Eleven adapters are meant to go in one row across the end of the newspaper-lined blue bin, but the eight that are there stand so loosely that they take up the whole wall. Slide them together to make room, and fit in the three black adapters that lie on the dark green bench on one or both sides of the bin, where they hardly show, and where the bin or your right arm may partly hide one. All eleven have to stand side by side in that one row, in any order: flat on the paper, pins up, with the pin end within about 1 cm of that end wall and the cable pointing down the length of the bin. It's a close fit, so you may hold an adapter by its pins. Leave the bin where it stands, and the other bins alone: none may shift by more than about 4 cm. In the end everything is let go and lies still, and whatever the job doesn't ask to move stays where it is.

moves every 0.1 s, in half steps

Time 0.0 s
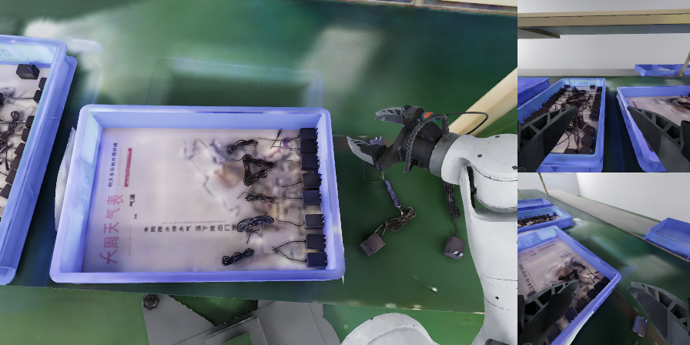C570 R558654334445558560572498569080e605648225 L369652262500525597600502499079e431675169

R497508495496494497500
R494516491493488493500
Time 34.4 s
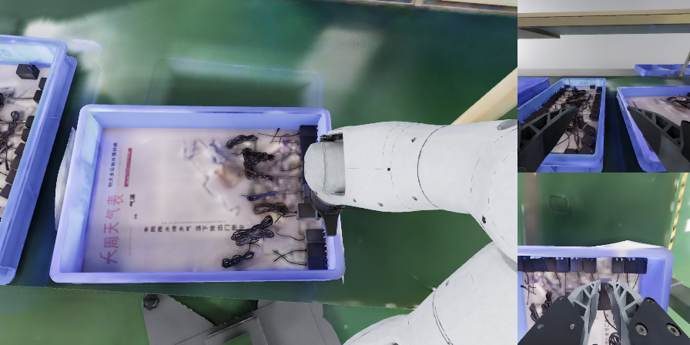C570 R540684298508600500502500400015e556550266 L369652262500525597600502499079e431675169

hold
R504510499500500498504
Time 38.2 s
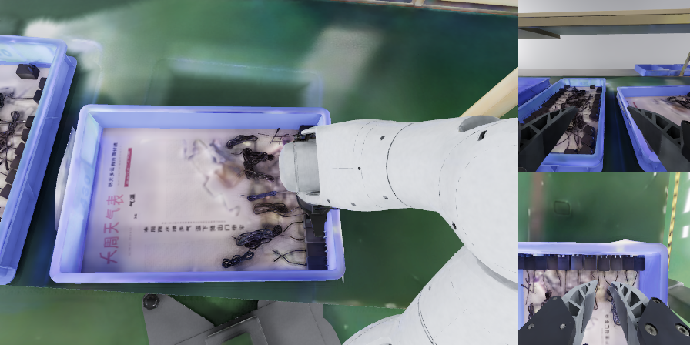C570 R536682297517599500501500400024e550549266 L369652262500525597600502499079e431675169

hold
hold
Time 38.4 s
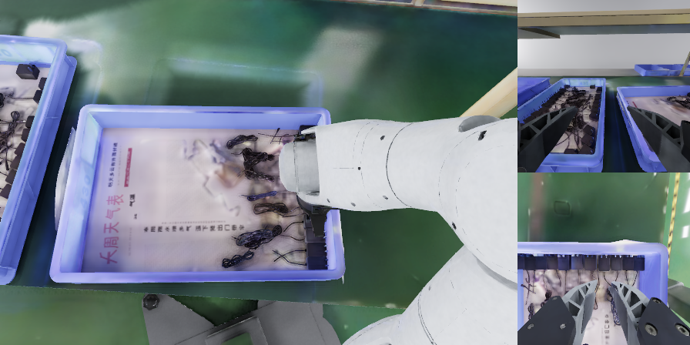C570 R536682297517599500501500400024e550549266 L369652262500525597600502499079e431675169

hold
hold
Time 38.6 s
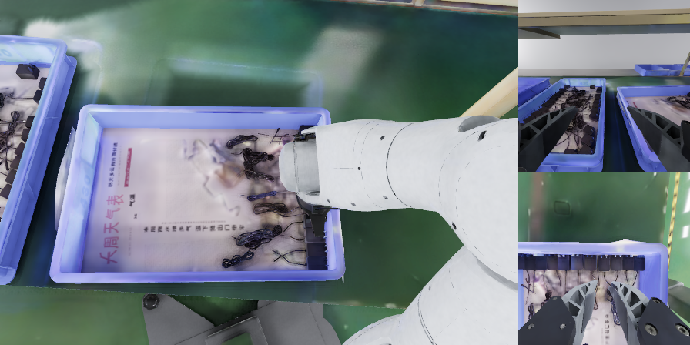C570 R536682297517599500501500400024e550549266 L369652262500525597600502499079e431675169

hold
hold
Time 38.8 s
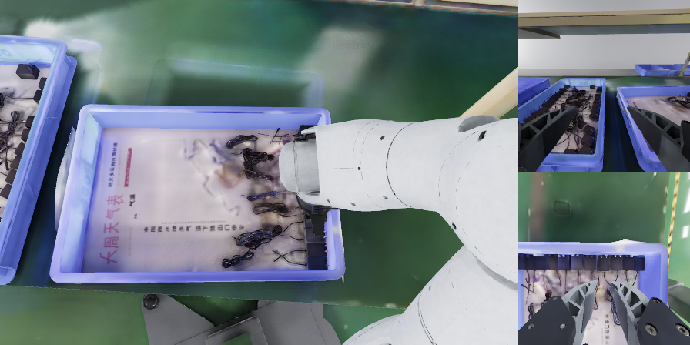C570 R536682297517599500501500400024e550549266 L369652262500525597600502499079e431675169

done
